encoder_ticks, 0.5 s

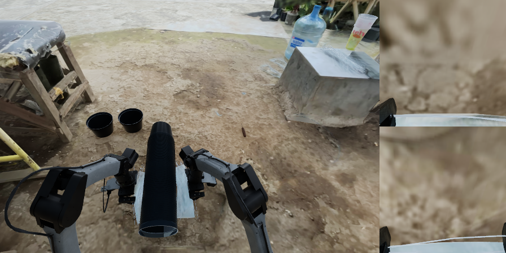R joints 32 127 94 -56 -3 113, 351 -77 14, -2 6 -100, -99 -16 1, 98. L joints -16 112 70 -47 4 -112, 328 205 14, -1 -8 -100, 99 12 -1, 97. Camera -73 -35 861, 70 -2 -71, -1 -100 3
2415,3496,3115,1415,2012,3334,98,1867,3321,2844,1512,2098,768,97

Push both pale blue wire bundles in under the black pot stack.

2448,3523,3166,1405,1979,3350,98,1829,3343,2881,1509,2121,744,98
